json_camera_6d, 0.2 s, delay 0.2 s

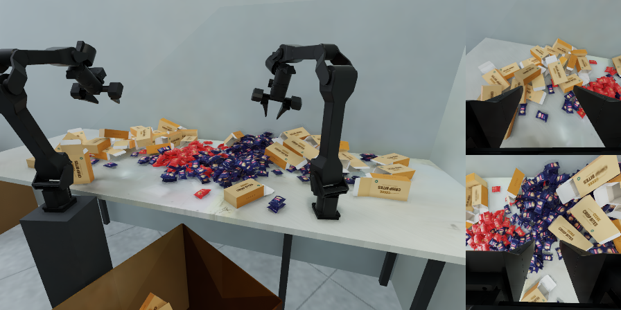R 156 -158 940, -13 73 67, 97 22 -6, 41. L -511 -218 960, 4 37 93, 100 0 -5, 86. Camera 405, 0 -94 -35
{"right": {"position": [0.156, -0.158, 0.940], "rotation": [0.195, -0.642, 0.742, 0.973, 0.224, -0.062], "gripper": 0.041}, "left": {"position": [-0.511, -0.218, 0.960], "rotation": [0.022, -0.930, 0.366, 0.999, 0.004, -0.049], "gripper": 0.086}}

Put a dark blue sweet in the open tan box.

{"right": {"position": [0.074, -0.091, 0.918], "rotation": [0.294, -0.344, 0.892, 0.955, 0.130, -0.265], "gripper": 0.043}, "left": {"position": [-0.511, -0.218, 0.960], "rotation": [0.023, -0.930, 0.366, 0.999, 0.005, -0.051], "gripper": 0.086}}
